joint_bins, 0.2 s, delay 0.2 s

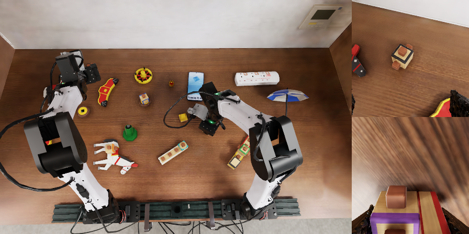R joints 20 110 71 -51 0 -35, 320 -130 21, 0 0 -100, 82 -57 0, 47. L joints 14 116 81 -4 0 -1, 540 389 124, 75 19 -63, 25 -97 1, 85. Camera 14 29 860, 39 -2 -92, -2 -100 1

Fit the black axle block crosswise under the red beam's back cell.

111 116 135 114 128 115 3 128 128 128 128 128 128 231
